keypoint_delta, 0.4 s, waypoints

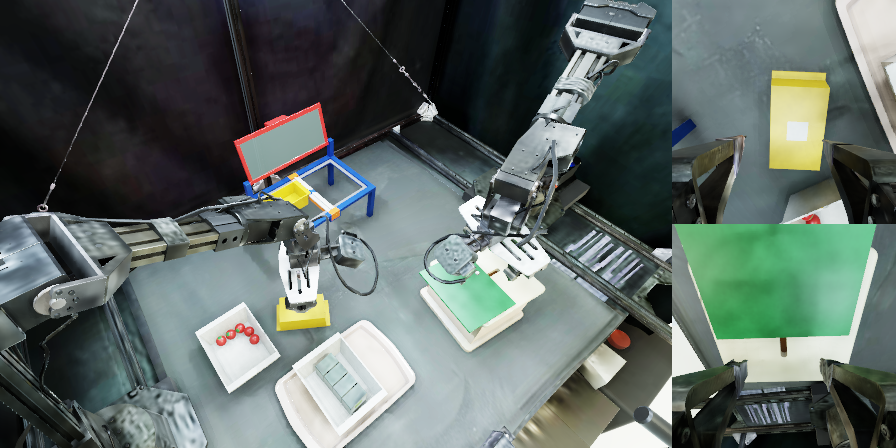R 283 530 365, 22 97 10, -45 1 89, 63. L -71 600 349, 1 100 1, 15 1 -99, 62. Camera 681, 0 76 65, 100 0 0

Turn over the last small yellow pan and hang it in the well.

L501516490497499492501501501
